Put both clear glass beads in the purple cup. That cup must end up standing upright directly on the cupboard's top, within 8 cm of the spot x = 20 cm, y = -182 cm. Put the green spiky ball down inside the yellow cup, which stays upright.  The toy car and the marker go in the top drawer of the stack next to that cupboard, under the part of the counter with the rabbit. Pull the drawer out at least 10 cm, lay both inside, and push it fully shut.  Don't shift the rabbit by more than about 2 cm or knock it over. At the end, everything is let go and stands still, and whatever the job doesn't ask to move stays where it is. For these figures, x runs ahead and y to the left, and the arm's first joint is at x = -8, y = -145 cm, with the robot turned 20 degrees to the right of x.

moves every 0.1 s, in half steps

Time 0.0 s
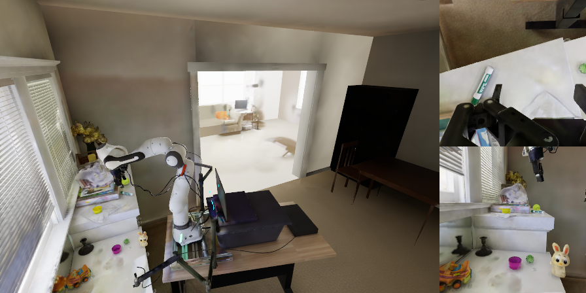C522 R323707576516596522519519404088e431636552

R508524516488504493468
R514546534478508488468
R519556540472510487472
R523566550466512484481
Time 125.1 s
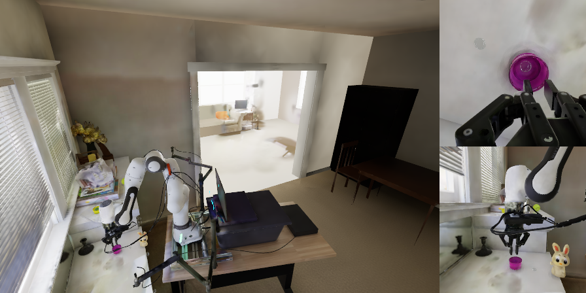C522 R319789514495600502437499422024e398642545

R549442547517450494511
R559452550515448490508
R566460550513448487500
R567468540509448485500
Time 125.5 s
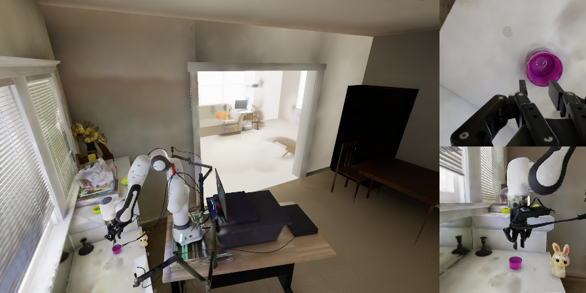C522 R323784519497600508459506409034e405640544

R567474530507450481500
R566482522503450479500
R564488514501450476500
R562496508500450474500
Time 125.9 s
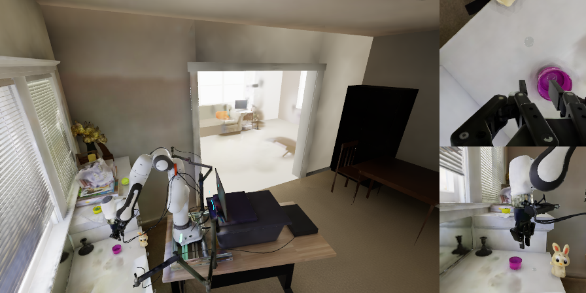C522 R329783522503599510483511402034e409639544

R559502503499450472500
R556508495498452471500
R553514490494452468500
R548524486493454467500
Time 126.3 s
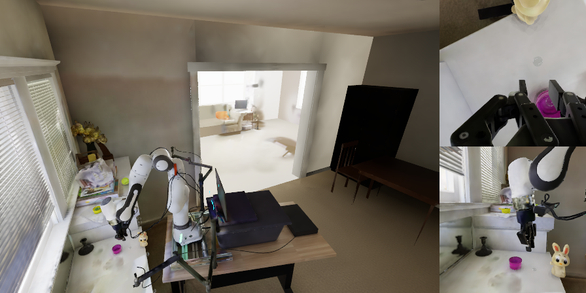C522 R335785523512598512508512401034e408639543

R541528483491460468500
R532526484493468471500
R525524484494474475500
R518520488493480478500
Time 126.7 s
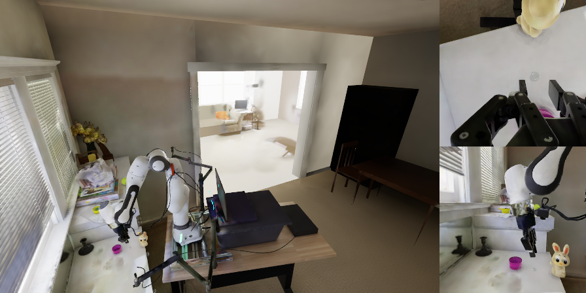C522 R339789522520597513522508403034e403640544

R516516492495482482500
R516514495494482483500
R512512497495484484500
R512512500496484483500
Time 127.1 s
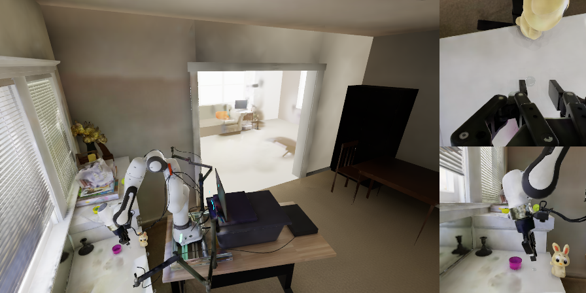C522 R340792521526596512530504405034e398642544

R511508502497486485500
R509504503498490489500
R508500505499492491500
R506496506500494493500
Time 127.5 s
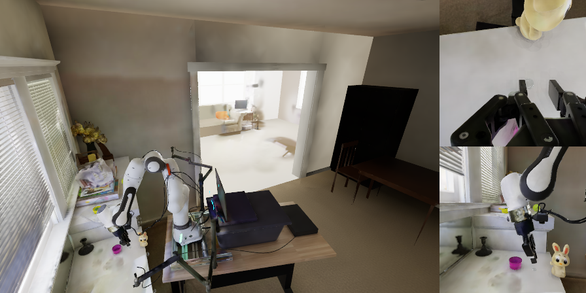C522 R341794520528595512534502406034e395643545

R506492506500494493500
R506492506500496493500
R506492506498496494500
R505494504
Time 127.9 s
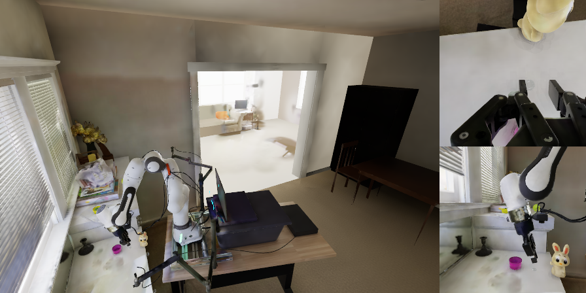C522 R341794521529595512535502406034e395644545

R504496502
R503496498
R504498495
R503498493
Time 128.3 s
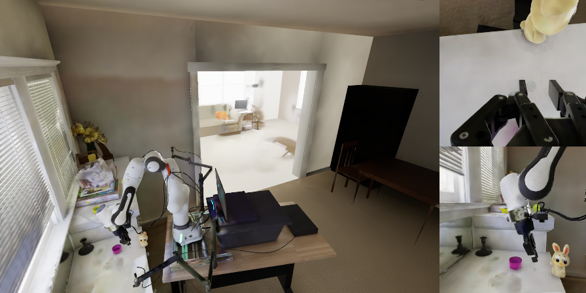C522 R341793522530594513536501407034e395644545

R504498495
R502498496
hold
hold
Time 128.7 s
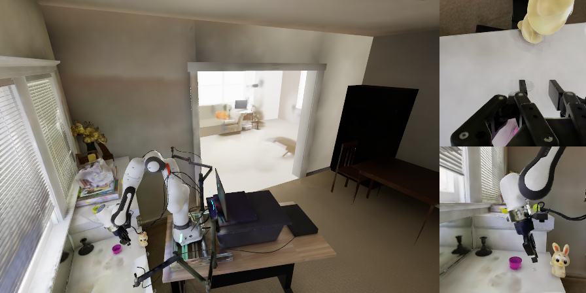C522 R342793521531594512536500407034e395644545

hold
hold
R500518504501498502500
R500534507
R500538507503496501500
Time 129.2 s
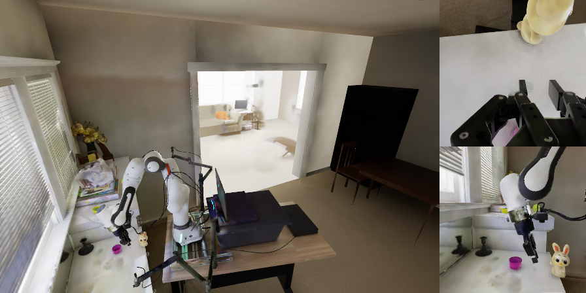C522 R342794521531594512536500407034e394644545

R498546508
R494550509499498503500
R489548509
R488544510
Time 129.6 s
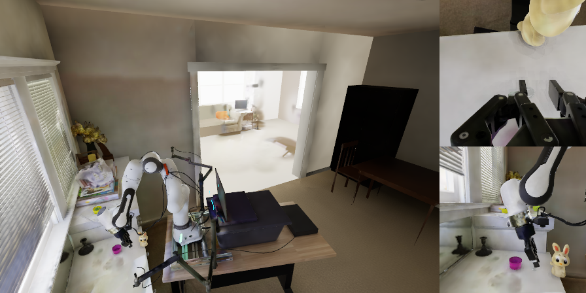C522 R343798521533594511537498407034e391646546

R487538509
R485534507502500506500
R484530505503500505500
R484528505504500507500
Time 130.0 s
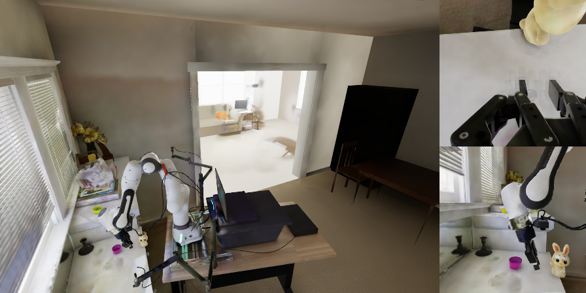C522 R344801522533594511537498407034e389647546

R483526504504500507500
R485526503503502508500
R487524501503502508500
R488522503504502507500
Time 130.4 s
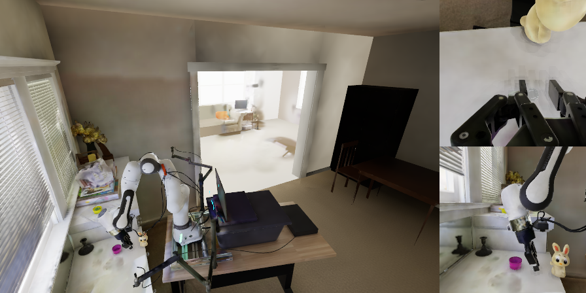C522 R343802522533594511537498407034e387648547

R488520503504500507500
R488520503504500507500
R486520504504500507500
R486518504504502507500
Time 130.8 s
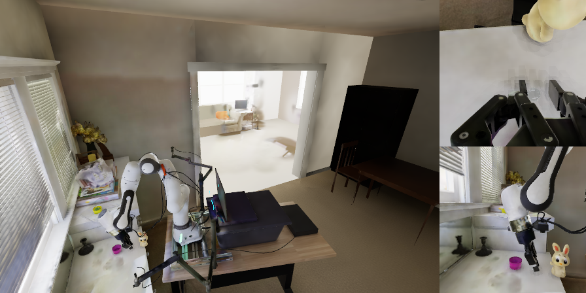C522 R343803522532594512537498407034e387648547

R489516502
R491512501
R492510498
R494508499
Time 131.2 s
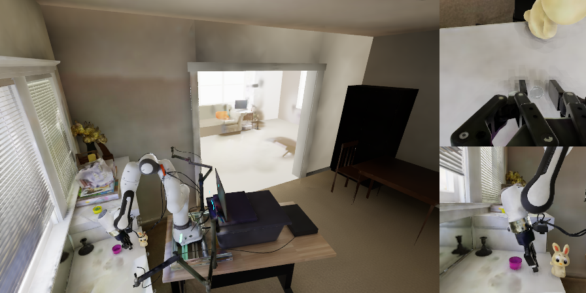C522 R342805522531594512537500407034e386649547

R497506499
hold
hold
hold
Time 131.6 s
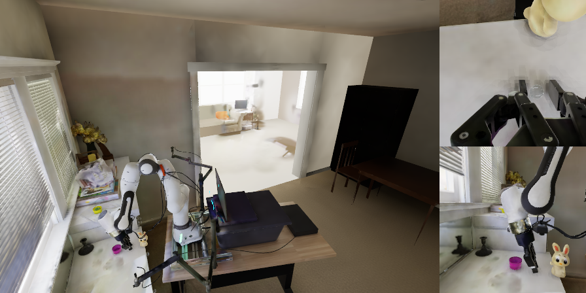C522 R342805522530594513536501407034e385649546

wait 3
R500502500
R500504500
R500506500
R500506500
R500506500
R500506500
R500506500
R500506500
R500506500
R500506500
R500506500
R500506500
R500506500499500498466
R500506500499500498466
R503506501499500498470
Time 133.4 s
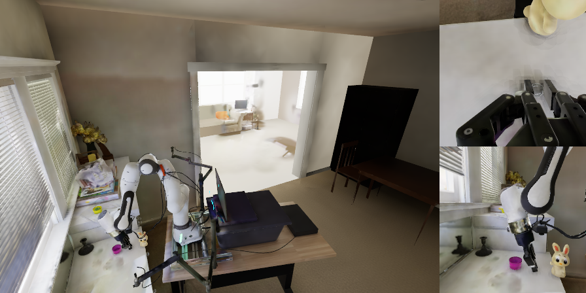C522 R341805522530594513537501407019e385649546

R506502501499500498479
R504502502499500498483
R504502502499500498483
R504502502499500498483
R504502502
R506502501
R504502502
R504502502
R504502502
R504502502
R504502502
R504502502
R504502502
R504502502
R504502502
R504502502
R504480500
R502458496
R504438495500498500490
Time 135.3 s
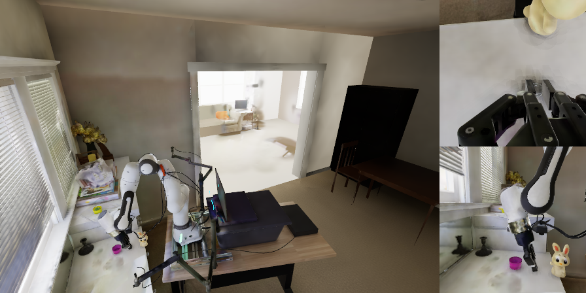C522 R341805522530594512536500407017e386648546

R503416493
R487392487504496509490
R474376481504494517490
R452394477500494526490
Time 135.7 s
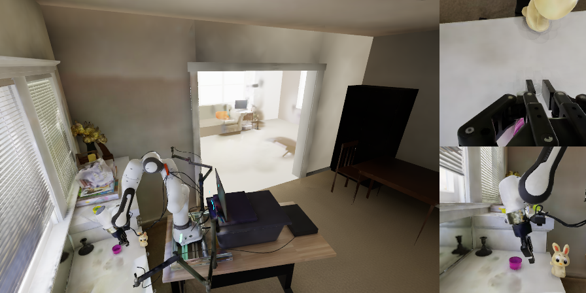C522 R338796521527595513537502407017e392645545

R442420476497494528490
R442448476493494526490
R446470475492494524490
R466482481494494516490
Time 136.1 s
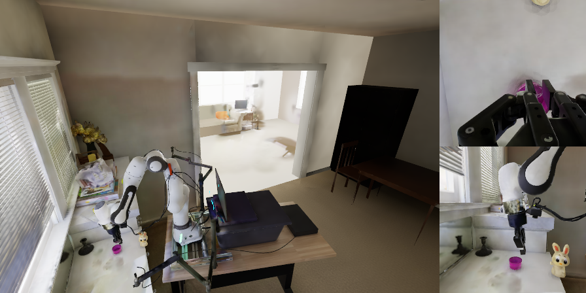C522 R329788517514598511538505408017e399642544

R471494485494494516490
R475502487494494516490
R477508491494494516490
R482512495494494513490
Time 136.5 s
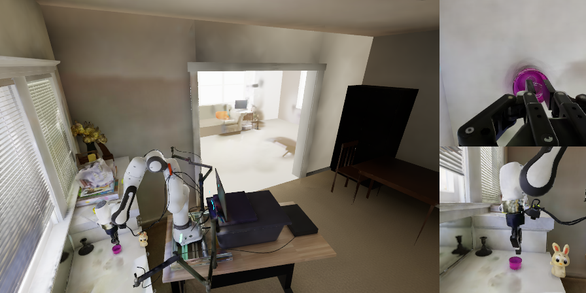C522 R324788515506600507539504408017e398642544

R485512495496494512490
R485510495498496511490
R485508495498496511490
R487508494498496511490
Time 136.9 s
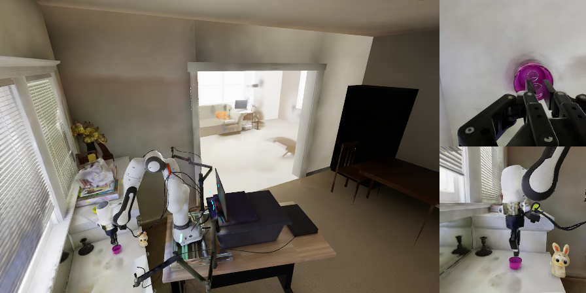C522 R322791514502600505541504409017e396643545

R490506495497498509490
R495502496497500507490
R498498497
R499494498
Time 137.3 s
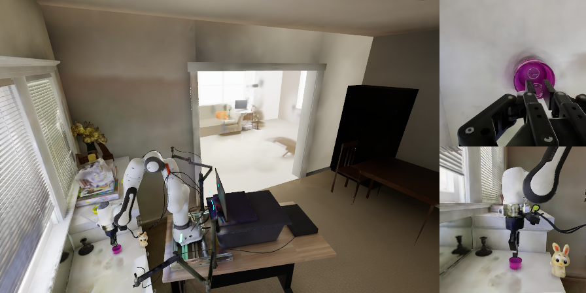C522 R321792514500600504542503409017e395644545

R499492498
R499492498
R502492499
R503494501
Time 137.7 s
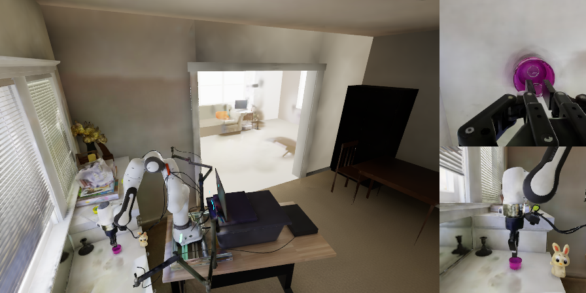C522 R320792514499600503542503409017e395644545

R503494501
R504492502
R503492501
R503494501
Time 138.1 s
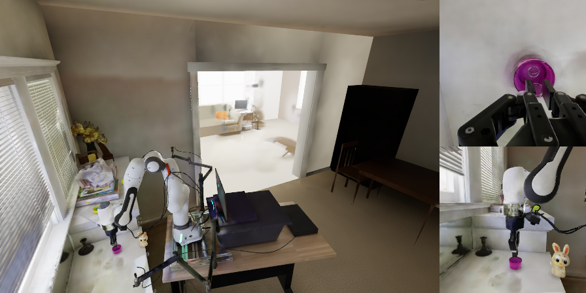C522 R320792514499600504541504409017e395644545

R502496499
hold
hold
hold
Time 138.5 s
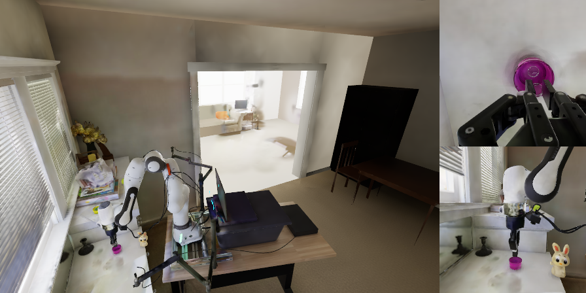C522 R321791514498600504541504409017e396643545

hold
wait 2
R501514502
R502524503
R502528503
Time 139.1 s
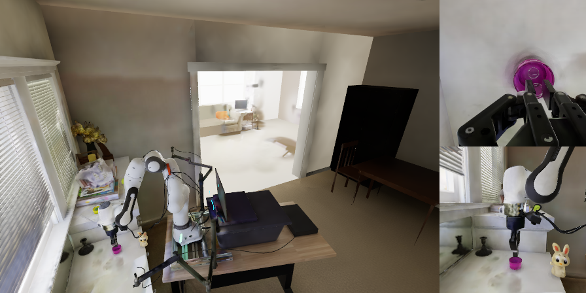C522 R321791514498600504542505409017e396643545

R498534501
R496534500
R493536500
R493532500
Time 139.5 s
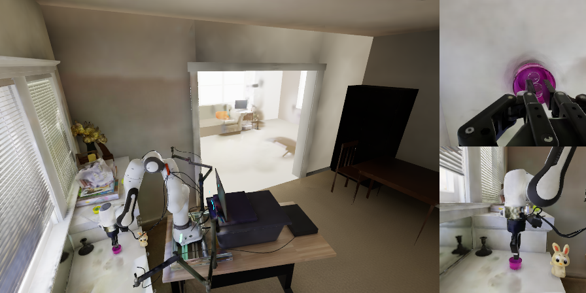C522 R322794514498600505542505409017e394644545

R492530498
R490528499
R489526498
R489522498
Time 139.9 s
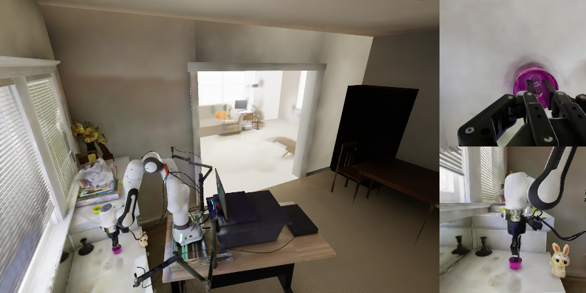C522 R322797515498600505542505409017e392645546

R490518495500500500514
R490516495500500500506
R488514496500500500506
R488514496
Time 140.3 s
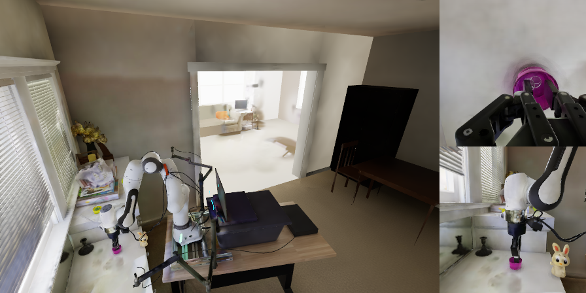C522 R322797515498600505542505409023e391646546

R488512496
R488512496
R490510495
R491506497
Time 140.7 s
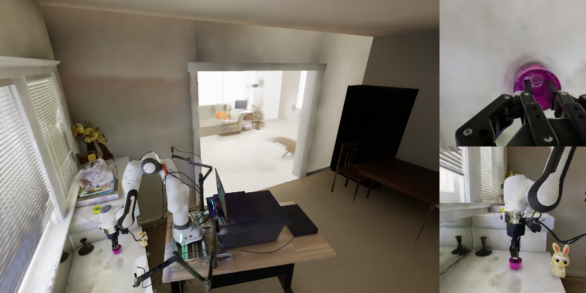C522 R321799514498600505542505409023e390646546

R496502498
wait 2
R501496502
R501496502
R501496502
R501496502
R501496502
R501496502
R501496502
R501496502
R501496502
R501496502
R503496501
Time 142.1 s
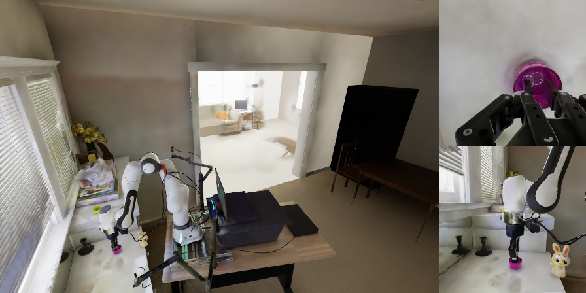C522 R321799514498600504541505409023e389647546

R504498502
R504500502
R506500501
R506500501
R506500501
R506500501
R506500501
R504500502
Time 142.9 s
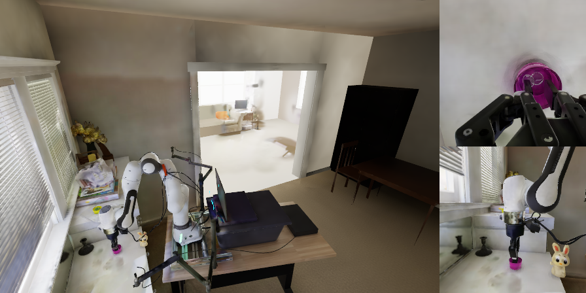C522 R321799514498600505541505409023e389647546

hold
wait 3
R500488500
R500474500
R500472500498490497500
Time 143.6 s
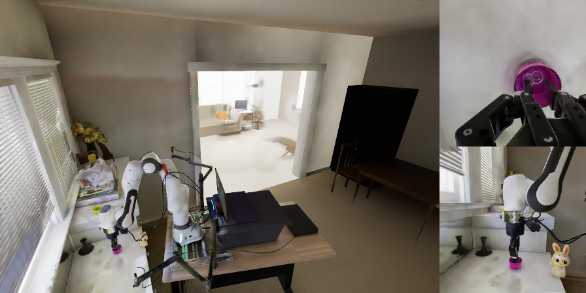C522 R321798514498600505542505409023e390646545

R503474501497480495500
R506484501493468493500
R506494501492460491500
R506500501495470492540
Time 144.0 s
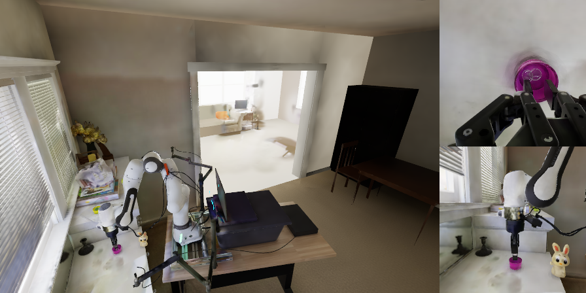C522 R320795514499600503555503416025e392645546

R504502502496482493540
R503502498497492495540
R504502495497496495540
R503502493497496495535
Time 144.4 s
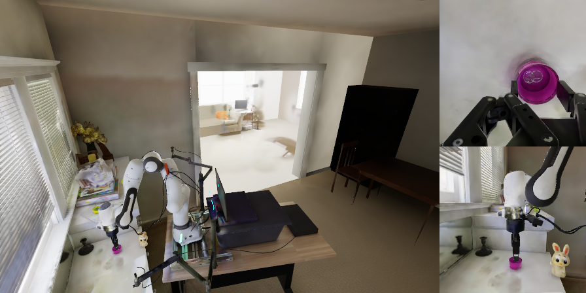C522 R321795515499600502559502419053e392645547

R502502496497498495526
R500500496498498497517
R496500498499500498508
R496500498
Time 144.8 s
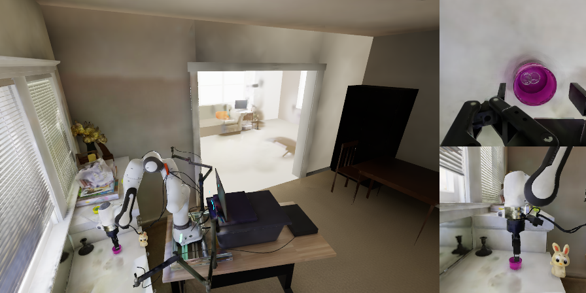C522 R322795515501600501559500420079e392645547

R494500499
R494500499
R494500499
R496502498
R498502497
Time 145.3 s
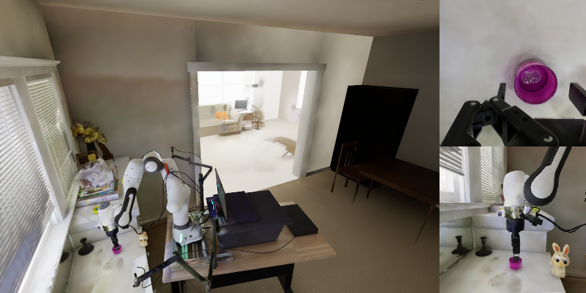C522 R321795515501600502559501420079e392645547

R499504498
R499504498
R499504498
hold
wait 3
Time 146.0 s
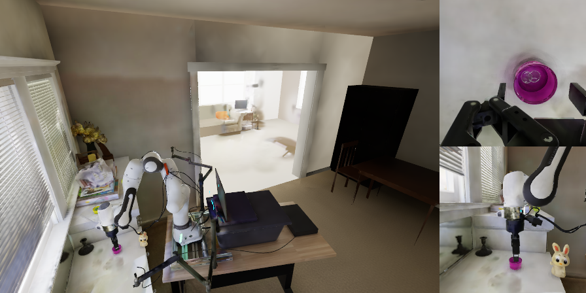C522 R321795514502600501559500420079e392645547

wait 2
R500512500
R501520502
R501528502
R497524502
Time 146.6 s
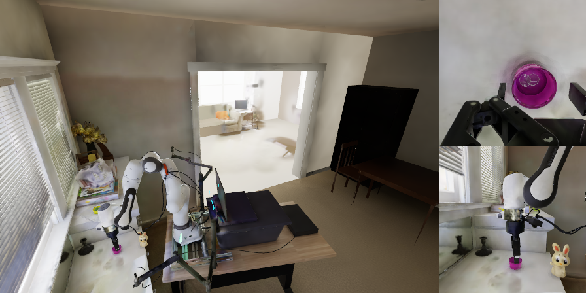C522 R322797514503600501560499420079e390646547

R494524502
R490522499
R490524499499500506500
R491520497499500506500
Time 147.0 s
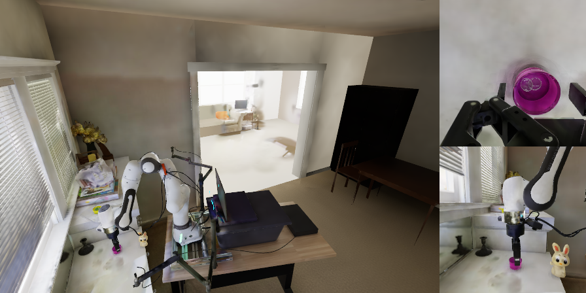C522 R322800515504600501560499420079e388647548

R491520497499500506500
R491520497499502506500
R491514497499502506500
R492510498499502506500
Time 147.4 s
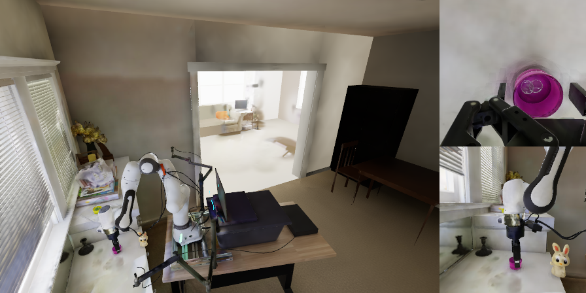C522 R322802515504600501560498420079e386649548

R492506498500502507500
R492504498500502507500
R492504498500502507500
R493504497500500507500
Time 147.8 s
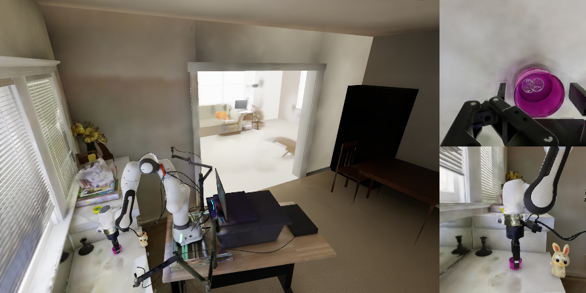C522 R321802514503600501560499420079e385649548

R496504498
hold
R503502501
R504500502
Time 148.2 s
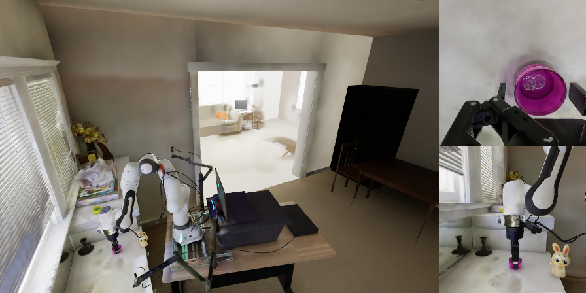C522 R320803514501600501560500420079e385649548

R505500504
R505498504
R504498502
R501496502
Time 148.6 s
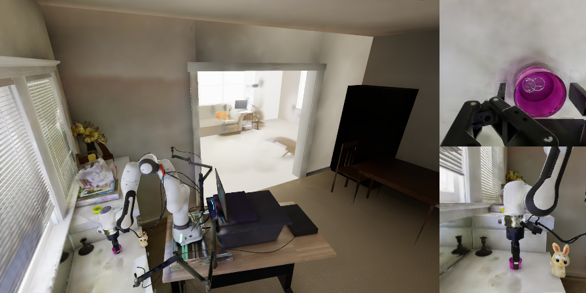C522 R321803514501600501560500420079e385649548

R501496502
R501496502
R501496502
R501496502
R501496502
R501496502
R501496502
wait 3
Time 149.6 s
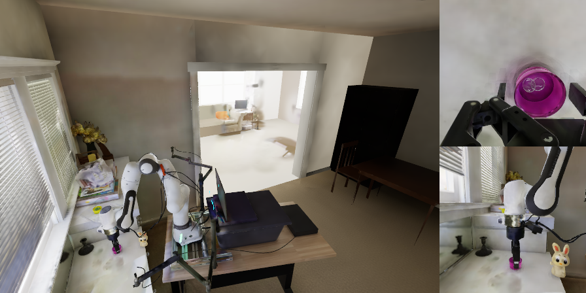C522 R321803514501600501560500420079e385649548

R500500500499500498460
R500500500499500498460
R500500500499500498460
R500500500499500498460
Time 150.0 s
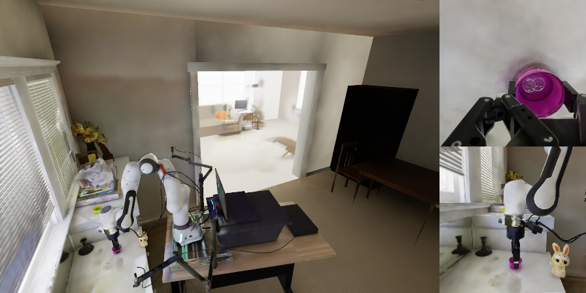C522 R321802515501600501560500420058e386649548

R499500498499500498460
R501502497499500498460
R501502497499500498460
hold
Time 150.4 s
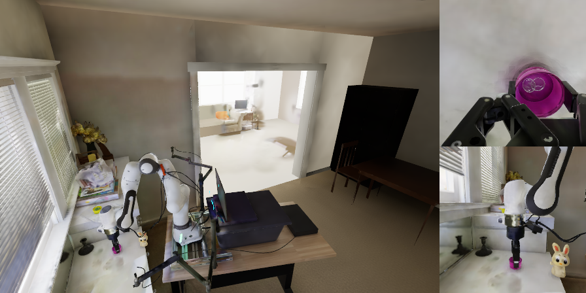C522 R321802515501600501560500420058e386649548

hold
hold
hold
hold
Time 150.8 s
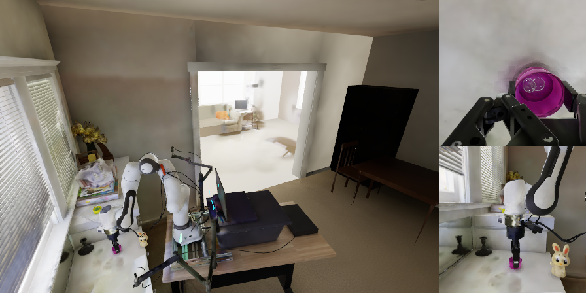C522 R321802514501600500560500420058e386649548

hold
hold
hold
R500474500
R500444500
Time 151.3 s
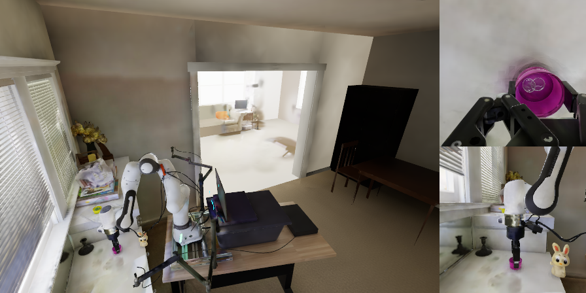C522 R321802514502600499560498420058e387648548

R505400511512504507490
R510360527523508516490
R523338547529510522490
R539328560530512524490
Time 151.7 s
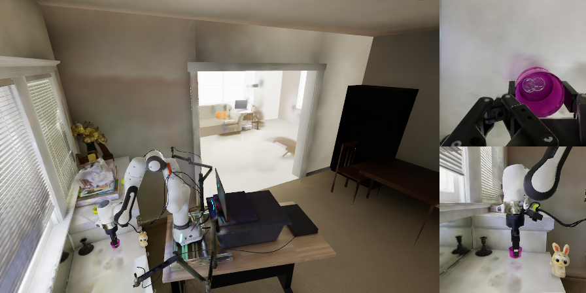C522 R321787516498600506558506419058e400642545

R539372553524510518490
R536376563520510516490
R530376569515510512490
R520366582511508510490
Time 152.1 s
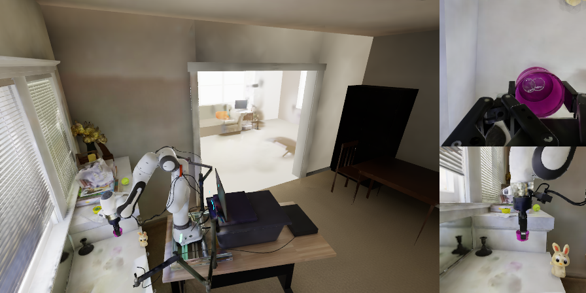C522 R325769524494599515554516417058e421637541

R510356593508508509490
R503358605503506508490
R499364610499504506490
R495390603
